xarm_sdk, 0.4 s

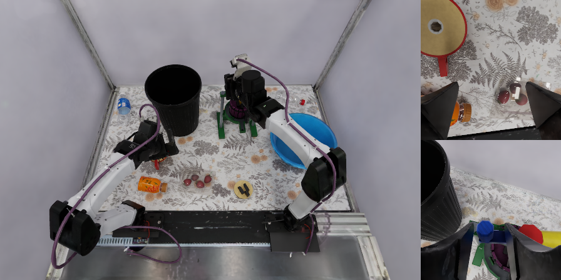R 454 -64 318, 90 35 -26, 36 -93 1, 43. L 251 197 149, 58 -16 -80, 12 -95 27, 88. Camera -177 8 961, 51 1 -86, 1 -100 -1
right.set_servo_cartesian([454.4, -63.9, 318.5, 177.8, -74.8, 23.3])
right.set_gripper_position(413)
left.set_servo_cartesian([250.8, 196.8, 148.5, 161.0, -32.5, 17.7])
left.set_gripper_position(850)

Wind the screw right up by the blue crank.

right.set_servo_cartesian([455.4, -60.9, 327.6, 179.7, -76.1, 22.1])
right.set_gripper_position(409)
left.set_servo_cartesian([250.8, 196.8, 148.6, 161.0, -32.5, 17.7])
